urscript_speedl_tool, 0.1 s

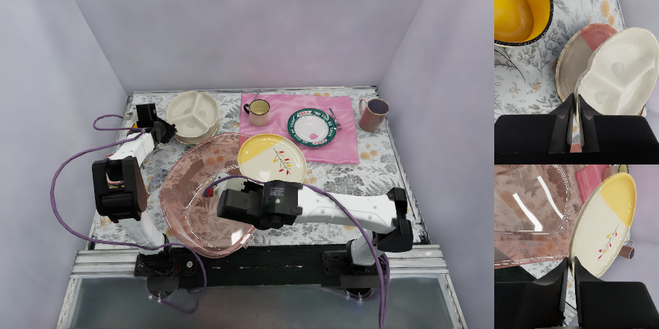R 20 706 332, -18 68 71, 39 -61 69, 7. L -305 851 655, -5 69 73, 54 -59 60, 4. Camera 952, -2 86 51, 100 3 0

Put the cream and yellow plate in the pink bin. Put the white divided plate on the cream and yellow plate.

speedl(in_tool([0.121, -0.069, 0.023, 0.18, 0.14, -0.02]), a=5) # right
rq_move(255) # right
speedl(in_tool([0.000, 0.000, 0.000, 0.02, -0.01, 0.00]), a=5) # left
rq_move(255) # left
